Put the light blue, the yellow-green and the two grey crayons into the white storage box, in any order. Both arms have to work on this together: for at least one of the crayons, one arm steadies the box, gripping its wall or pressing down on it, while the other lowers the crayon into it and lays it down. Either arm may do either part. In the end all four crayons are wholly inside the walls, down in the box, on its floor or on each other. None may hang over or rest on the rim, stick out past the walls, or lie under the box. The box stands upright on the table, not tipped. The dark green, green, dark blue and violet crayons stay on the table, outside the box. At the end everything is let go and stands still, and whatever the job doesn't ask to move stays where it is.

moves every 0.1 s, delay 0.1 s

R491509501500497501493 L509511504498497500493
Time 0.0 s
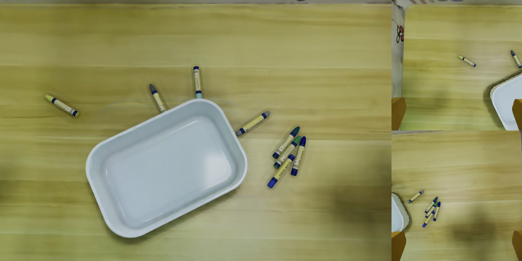C575 R562585285500588547600503494094 L427584291500588548600500499094

R483518502500493501493 L518523508495493500493
R475525501501492502490 L525530511494491500490
R471523499502492502493 L524531513495489500493
R471520497503493502500 L521530513495488500500
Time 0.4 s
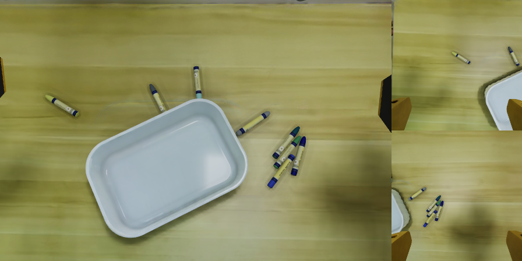C575 R557593286497589545600504500083 L434592293499590543600500501083

R472520498503493502492 L521531514495488500493
R473522499502494502492 L523531514496488500493
R474522499501494502500 L523531514496488500500
R474522499501494502493 L523531513496488500492
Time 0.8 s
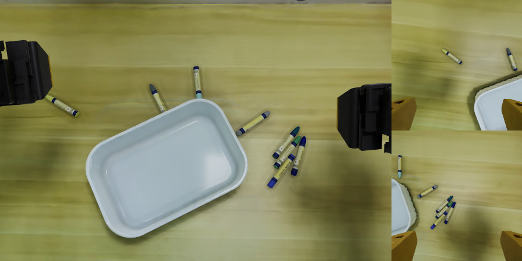C575 R548602287491589546599506509074 L442602297496593537600501509075

R473522499502494502493 L524532514496488500492
R474521498502495502500 L524531513496489500500
R474522498502495502493 L525532513496489500493
R475522499502495502493 L525532514496489499493
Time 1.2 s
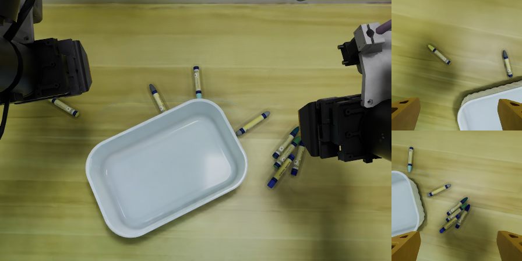C575 R539611287485588545598508517065 L450613301493595531598501518066

R476522499501495501500 L525531513497489499500
R476522499501495501492 L525532513496489499493
R475523500501495501492 L526533512496490499493
R475525500500495501500 L526532513496490499500
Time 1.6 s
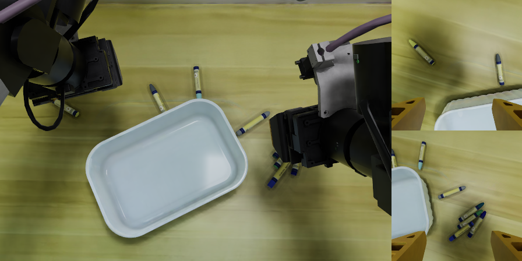C575 R530619288480587545597510524055 L458623305492597524596502526057

R475527500499495501493 L528530514497490499493
R475529500499495501493 L529529516498490499493
R476528500499495501500 L530525519500491498500
R479525499499495501500 L528521519501491497500
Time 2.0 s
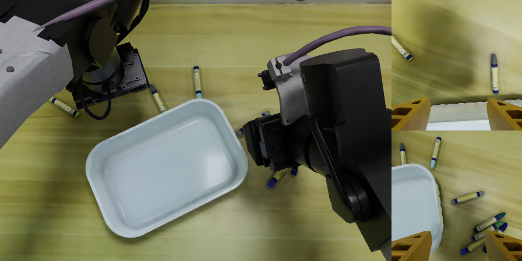C575 R521627288475586544594511531047 L466636307490598515594505534049

R482521499499495500500 L525517518501492497500
R484517499499495500500 L523514516501493497500
R486514499499496501500 L522511514502495497500
R490511499499497501500 L520507512502496497500
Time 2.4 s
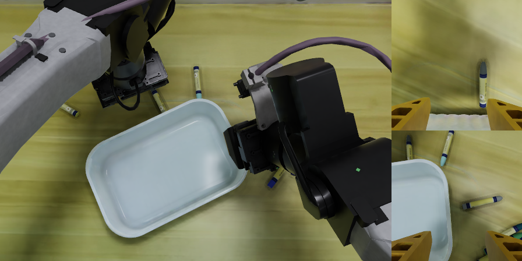C575 R516634289473587542592512536047 L471644310488599512591506541049

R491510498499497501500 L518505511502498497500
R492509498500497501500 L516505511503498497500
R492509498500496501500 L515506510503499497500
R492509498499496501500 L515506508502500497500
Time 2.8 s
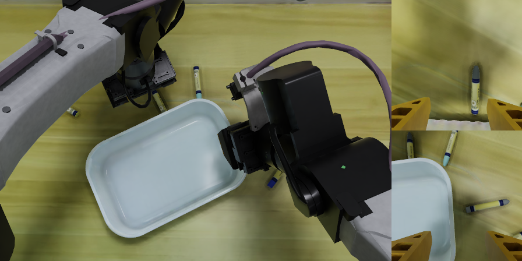C575 R514637289472587541592512538046 L473646311488599512590505543049

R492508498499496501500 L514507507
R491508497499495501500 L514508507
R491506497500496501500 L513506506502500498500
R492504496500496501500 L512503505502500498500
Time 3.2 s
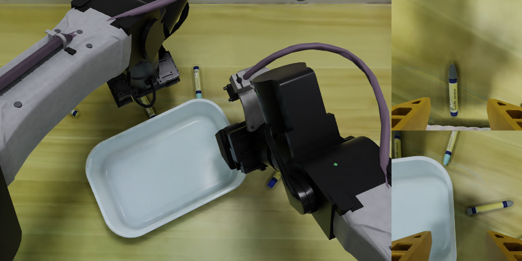C575 R513639289471587541592512538046 L475649312489599512590505544049

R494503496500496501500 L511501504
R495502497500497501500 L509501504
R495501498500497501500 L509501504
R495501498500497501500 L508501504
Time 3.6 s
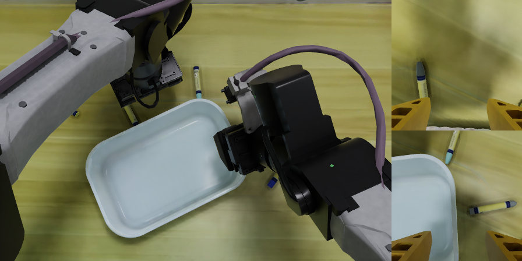C575 R512640289471587540591512539046 L476649312489599512590504544049

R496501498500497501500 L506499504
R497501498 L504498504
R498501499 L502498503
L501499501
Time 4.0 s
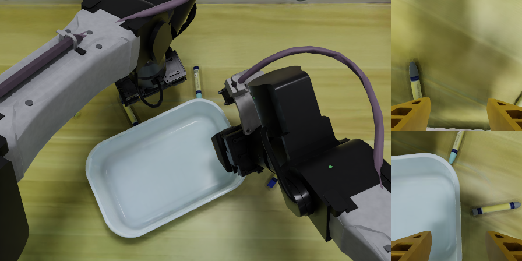C575 R512640288469586540590513541046 L477650313490599513590503544049

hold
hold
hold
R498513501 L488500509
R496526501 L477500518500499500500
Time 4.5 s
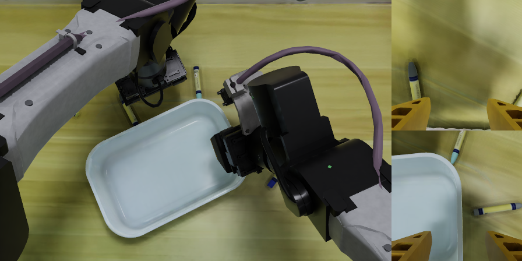C575 R511640289469586540590513542046 L477649313490599513590503544049

R496531499 L466498510
R498527499497500499500 L455497499499499500500
R499515502 L462497490
R500507501 L476503481
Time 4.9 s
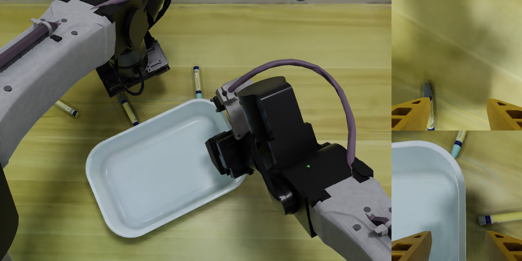C575 R509649289468586539589513543046 L469650317491599513588502547049

R501502500 L489508480501501500500
L493513477
L493513478
L495507482
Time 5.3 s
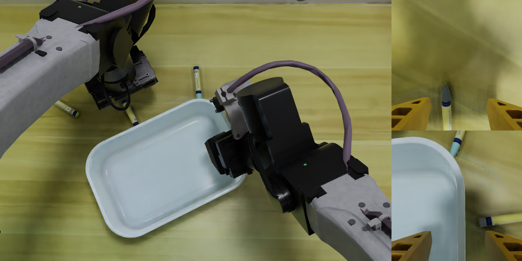C575 R509650289468586539589513543046 L465654313491599513589502547049

L497504486
L498503489
L497503490
L497504489
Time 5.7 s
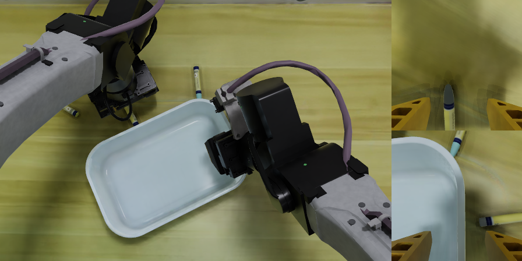C575 R509650289468586539589513543046 L465658311491599513589502546049

L497505489
L497506488
L496505489
L495503489
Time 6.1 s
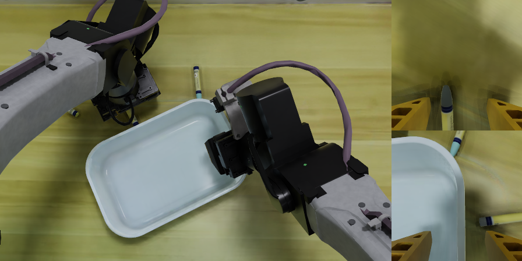C575 R509650289468586539589513543046 L466660310491599514589501546049

L495501490
L495501490
L496500491
L496500491
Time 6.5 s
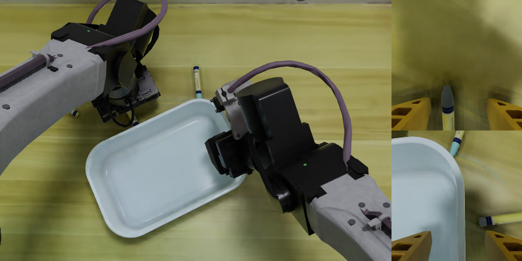C575 R509650289468586539589514543046 L466660310491599514589501546049

L496499493
L496499493
L497499495
L498499497
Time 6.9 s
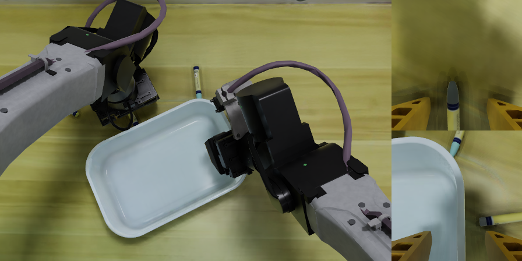C575 R509650289468586539589514543046 L465660308491599513588502547049

L499499498
hold
hold
hold
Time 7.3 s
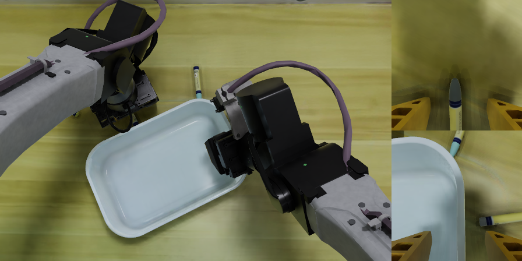C575 R509650289468586539589514543046 L465660308491599513589502546049

hold
R501500500500501499460 L499499500500500500460
R500500500500501500460 L499499500500500500460
R500500500500500500477 L499500500500500500474
R500500500500500500495 L499500500500500500490
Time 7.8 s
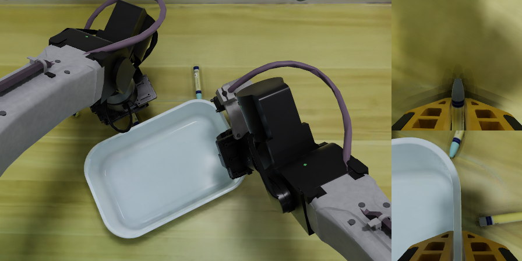C575 R509650289468586539590514542005 L465660308491599513589502546010

L499500500500500500491
L499500501500500500492
L499500501500500500492
L499488510
L498476519
L500476523
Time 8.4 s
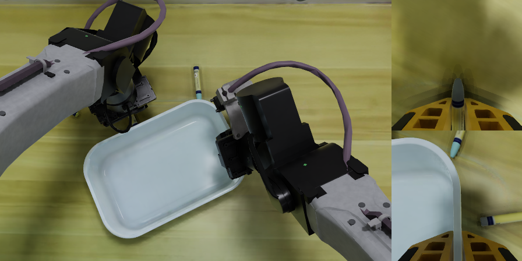C575 R509650289468586539590515542005 L465659307490599510589504546009

L500470528505501498492
L494468522
L492462523
L496459515504500499492
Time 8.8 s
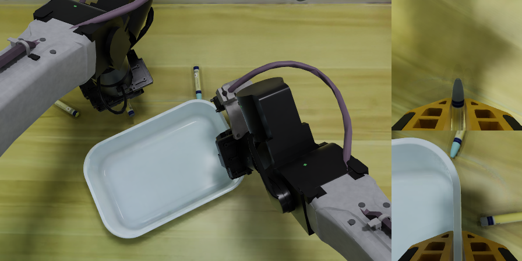C575 R509650289468586539590515542005 L464650311490599510589505546009

L499457503504501499492
L501457496504501498492
L504463489505501498492
L507471480505501498492
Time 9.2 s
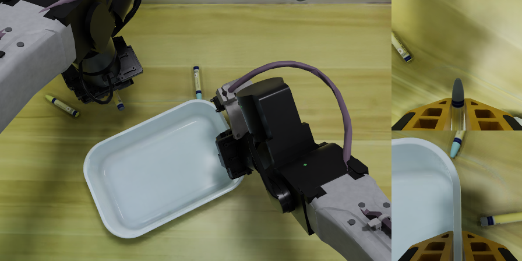C575 R509650289468586539590515542005 L462638309490599510589505546009

L509479472503501499492
L508492463
L507501462
L507505461
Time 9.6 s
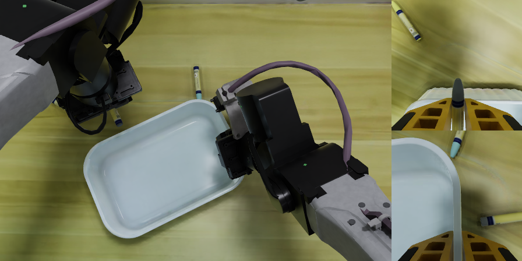C575 R509650289468586539590515542005 L464631298491599514590502544009

L509509463
L510513464
L511515467
L510523474501497499492
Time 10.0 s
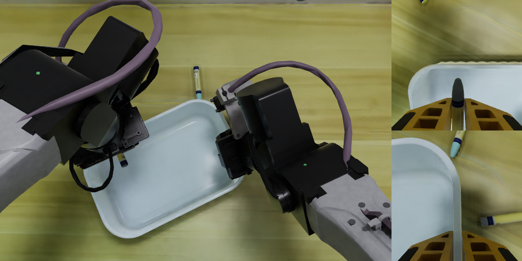C575 R509650289468586539590515542005 L467634284490599512590503543009

L509531479501497499492
L507535481
L504535486
L503530493
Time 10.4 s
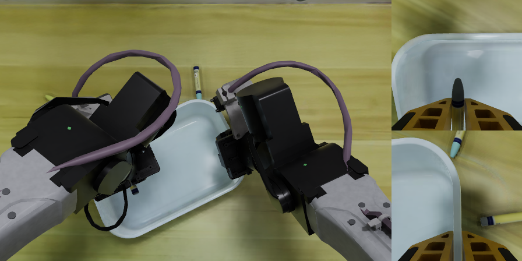C575 R509650289468586539590515542005 L469644275491599513590502543009

L502527497
L502525497
L501521497
L500519498
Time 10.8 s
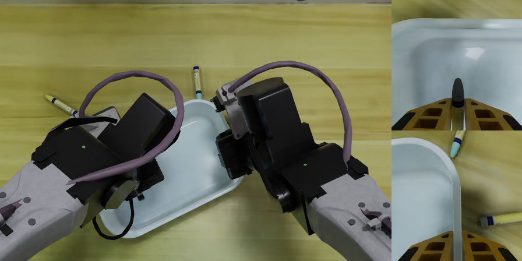C575 R509650289468586539590515542005 L470651274492599515590500544009

L501517499
L501517500
L500517499
L500516499
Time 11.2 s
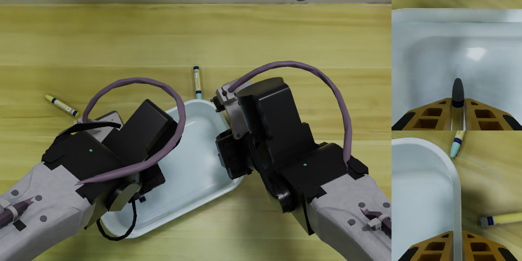C575 R509650289468586539590515542005 L470654274492599515590500544009

L500516499
L501514499
L501511499
L501509500
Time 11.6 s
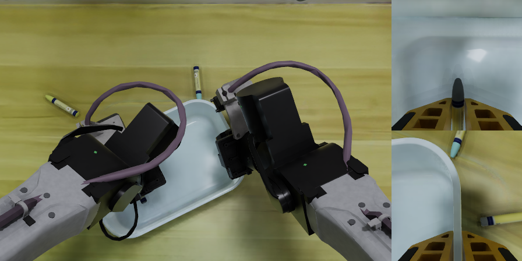C575 R509650289468586539590515542005 L470657274492599514590501545009

L501508500
L501508500
L501508500
L500506499
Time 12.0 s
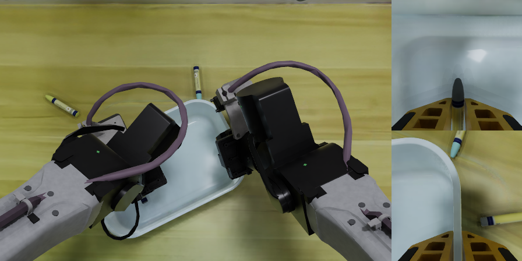C575 R509650289468586539590515542005 L470658274492599514589501545009

L500503500
hold
hold
hold
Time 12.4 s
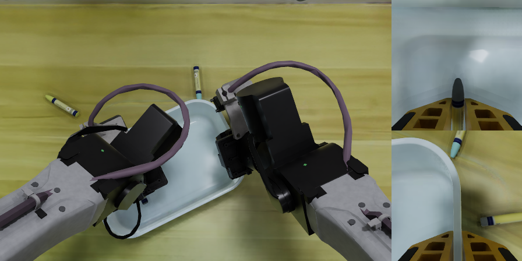C575 R509650289468586539590515542005 L470659274491599513589503545009

hold
L500500500501500500514
L500500500501500500513
L500500500500500500509
hold
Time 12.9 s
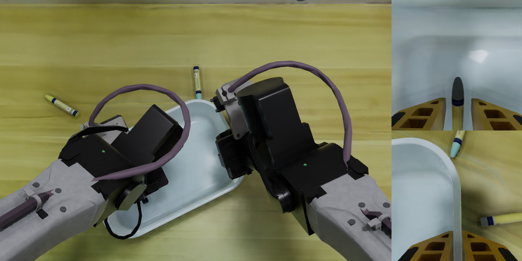C575 R509650289468586539590515542005 L470659274491599514589502545021

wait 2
L502485504
L505471509
L504451517502498499500
L503438524504495496500
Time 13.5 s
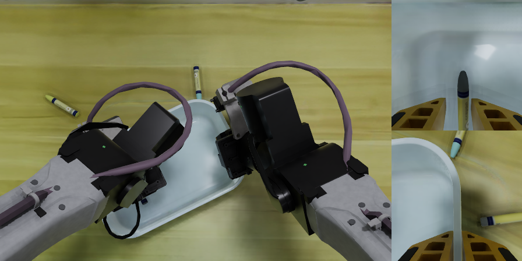C575 R509650289468586539590515542005 L469656273487599510589507545021

L492436531506491496500
L482439536506487496500
L474455536505487497527
L471468534504489497527
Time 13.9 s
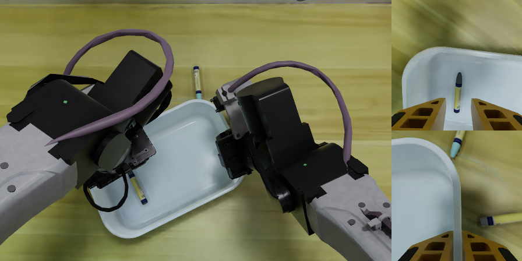C575 R509650289468586539590515542005 L466638281488599510583505555028

L470478529503492498513
L469487528502493499500
L468494529501493499500
L468498528500493499500
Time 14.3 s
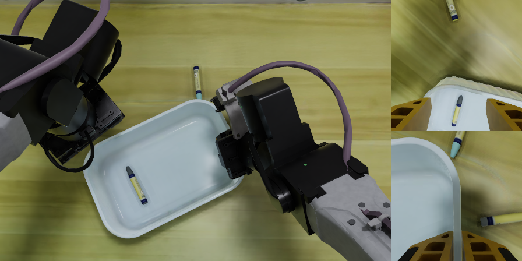C575 R509650289468586539590515542005 L455633290487599511575502566047

L471502530500493499500
L473506533501493499500
L475509534502493498500
L478517529502493498500
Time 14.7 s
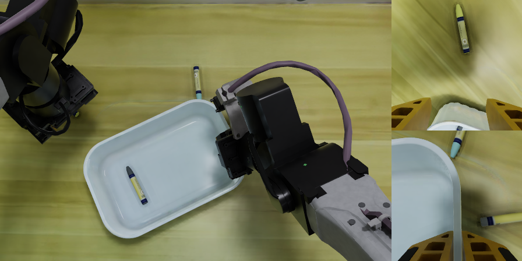C575 R509650289468586539590515542005 L445636298485599507567505574047

L481522526503492498500
L484526522502492499500
L487529513500492499500
L490530506498492499500
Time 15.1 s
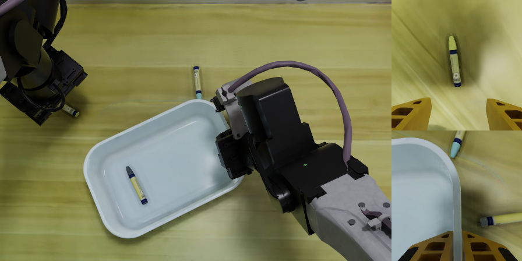C575 R509650289468586539590515542005 L439644307485598510561502579048

L492528501498492499500
L493523500498492499500
L493517499499493499500
L494514499499495499500
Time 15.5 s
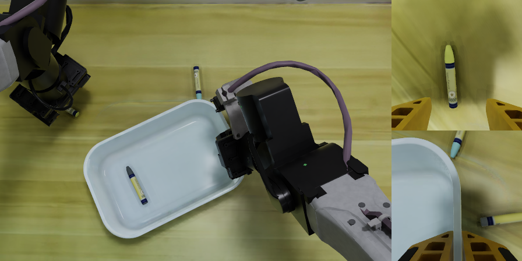C575 R509650289468586539590515542005 L438653308485599508557502582048

L495513499499496499500
L495513498
L495513498
L495512498
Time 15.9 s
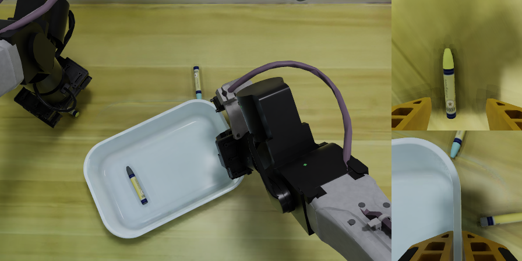C575 R509650289468586539590515542005 L438656309485599508555502584048

L495512498
L495510498
L495508498
L495505499
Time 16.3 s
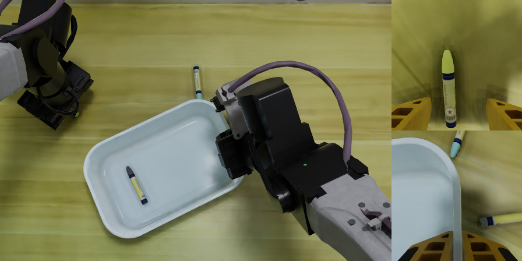C575 R509650289468586539590515542005 L438659308485599508555502584048

L496504499
L496504498
L496503499
L497503499
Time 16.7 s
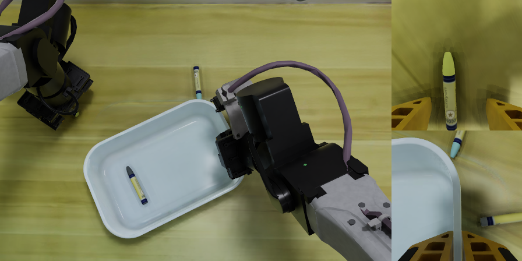C575 R509650289468586539590515542005 L437659308485599507554502584048

L499502499
hold
hold
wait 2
L501500500500500500460
